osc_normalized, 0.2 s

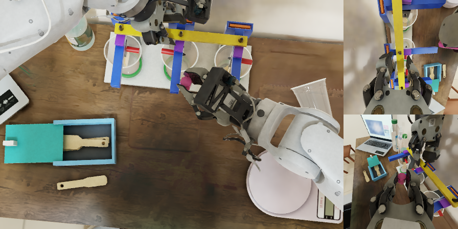R 420 2 223, 37 88 -28, 92 -38 2, 21. L 521 41 198, 0 -45 -89, -100 1 0, 32. Camera 227 -1 1007, 16 2 -99, 14 -99 0

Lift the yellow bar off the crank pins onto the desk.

[-0.114, -0.023, -0.062, -0.004, 0.008, -0.014, 1.00, -0.002, -0.063, -0.003, 0.012, 0.001, 0.013, 0.43]
